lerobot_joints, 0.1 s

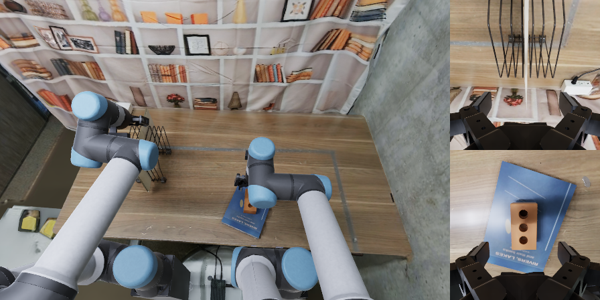R joints -182 -115 139 -113 -90 4, 282 -128 157, 0 0 -100, -11 -99 0, 85. L joints -191 -111 122 -131 -85 -189, 463 323 336, 51 0 -86, 1 100 0, 85. Camera -112 -31 1023, 56 1 -83, 1 -100 -1
{"right_j1.pos": -182.2, "right_j2.pos": -115.3, "right_j3.pos": 138.9, "right_j4.pos": -113.3, "right_j5.pos": -89.9, "right_j6.pos": 4.1, "right_grip.pos": 100, "left_j1.pos": -190.8, "left_j2.pos": -111.4, "left_j3.pos": 122.0, "left_j4.pos": -131.2, "left_j5.pos": -84.5, "left_j6.pos": -189.0, "left_grip.pos": 99}

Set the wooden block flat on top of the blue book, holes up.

{"right_j1.pos": -182.2, "right_j2.pos": -115.3, "right_j3.pos": 138.9, "right_j4.pos": -113.3, "right_j5.pos": -89.9, "right_j6.pos": 4.1, "right_grip.pos": 100, "left_j1.pos": -190.4, "left_j2.pos": -111.7, "left_j3.pos": 120.4, "left_j4.pos": -129.4, "left_j5.pos": -85.0, "left_j6.pos": -188.8, "left_grip.pos": 100}
